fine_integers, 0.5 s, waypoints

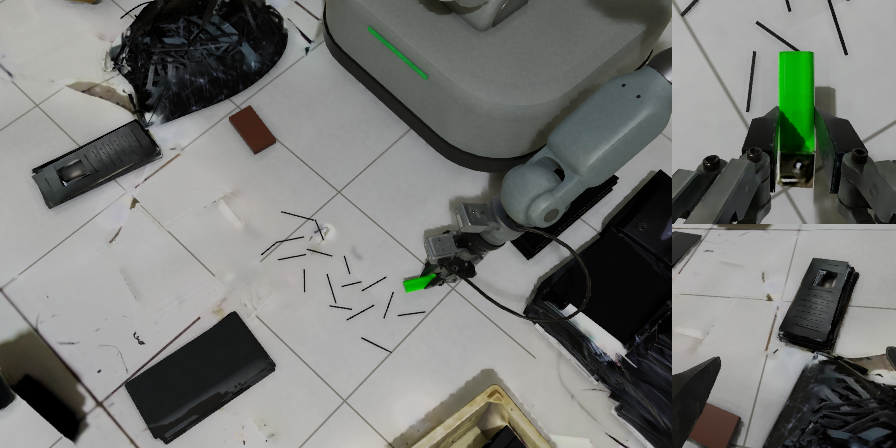R 299 -330 233, 78 23 -58, 27 -96 -2, 101. L 264 325 57, 40 -21 -89, -47 -88 0, 22. Camera 787 575 1288, -34 -32 -88, -73 68 4
29872,-32956,23324,-26532,-3432,-13578,10140,26366,32459,5664,28617,-7121,6805,2207

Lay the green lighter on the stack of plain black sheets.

29872,-32956,23324,-26532,-3432,-13578,10140,45118,25333,6069,29262,-5300,7057,0
